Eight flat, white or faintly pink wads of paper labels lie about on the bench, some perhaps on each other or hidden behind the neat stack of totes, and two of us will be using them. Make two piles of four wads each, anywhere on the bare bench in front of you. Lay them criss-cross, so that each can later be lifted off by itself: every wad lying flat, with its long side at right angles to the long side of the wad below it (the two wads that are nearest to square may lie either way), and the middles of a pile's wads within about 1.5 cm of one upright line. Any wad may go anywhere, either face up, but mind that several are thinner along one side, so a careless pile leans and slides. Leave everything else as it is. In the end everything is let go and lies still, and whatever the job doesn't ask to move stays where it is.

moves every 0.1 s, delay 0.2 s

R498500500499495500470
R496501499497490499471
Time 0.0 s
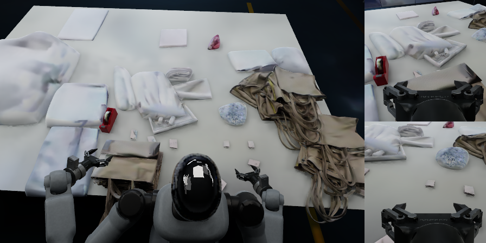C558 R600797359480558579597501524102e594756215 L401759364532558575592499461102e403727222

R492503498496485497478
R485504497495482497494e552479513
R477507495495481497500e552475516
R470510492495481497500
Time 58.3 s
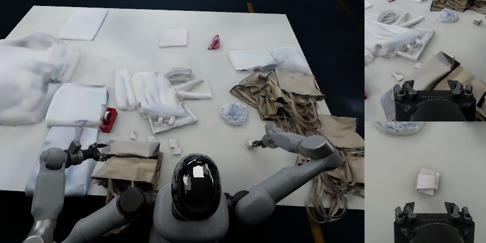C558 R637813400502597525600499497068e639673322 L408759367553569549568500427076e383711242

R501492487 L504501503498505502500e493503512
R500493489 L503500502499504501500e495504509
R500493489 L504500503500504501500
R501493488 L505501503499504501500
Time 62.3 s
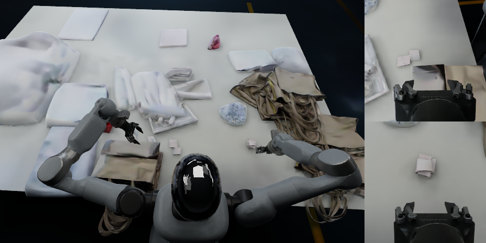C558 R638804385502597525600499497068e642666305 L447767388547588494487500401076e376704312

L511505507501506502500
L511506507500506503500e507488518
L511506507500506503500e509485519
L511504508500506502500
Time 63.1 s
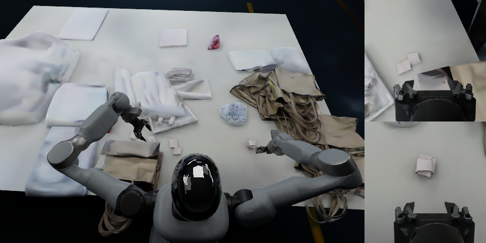C558 R638804385502597525600499497068e642666305 L456770393539591488470500405076e382698326

L510506507500506503500e512481517
L508505508501506503500
L510506508501506502500
L510507508501506502500
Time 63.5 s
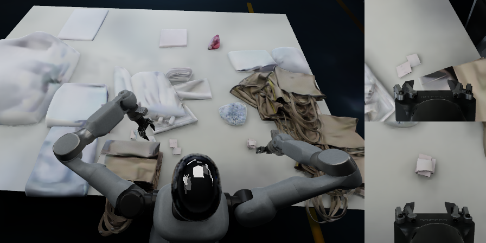C558 R638804385502597525600499497068e642666305 L461772396535592485461500408076e387693333

L510508507501506502500e514485515
L510508507501506502500e515482515
L509506508501506503500
L510505507501506503500
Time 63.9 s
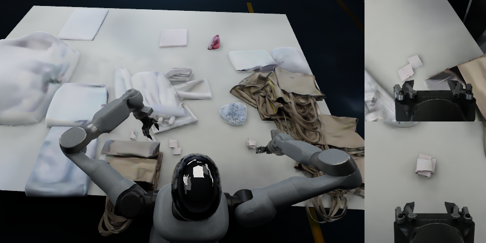C558 R638804385502597525600499497068e642666305 L466775398531594483453500412076e392690339

L510507507501506502500
L509509507501506502500e516487513
L509509508502506502500e517484513
L509507508502506502500
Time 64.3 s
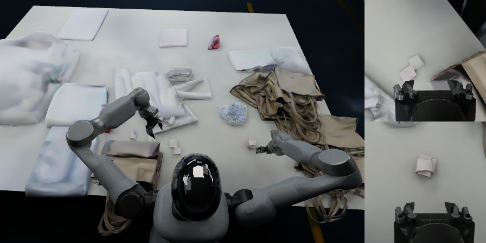C558 R638804385502597525600499497068e642666305 L470778401527595482445500416076e398687345

L509507507501506502500
L508508506501506502500
L508509506501506502500e517490511
L509509507502506502500e519488511
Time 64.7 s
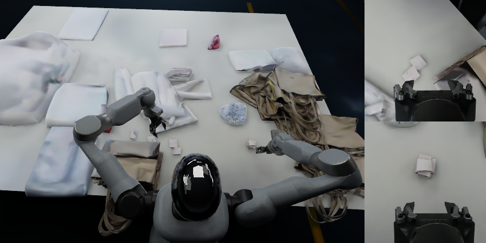C558 R638804385502597525600499497068e642666305 L474781403523596482438500422076e404683350

L508508507502506502500
L508509507502506502500
L508511507502506502500
L508509505501506502500e517493510
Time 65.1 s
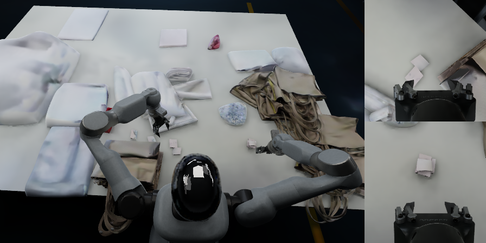C558 R638804385502597525600499497068e642666305 L478784406519597483431500428076e411680354

L507509505501506502500e518492509
L506510507502506502500
L506511507502506502500
L507512505502506502500
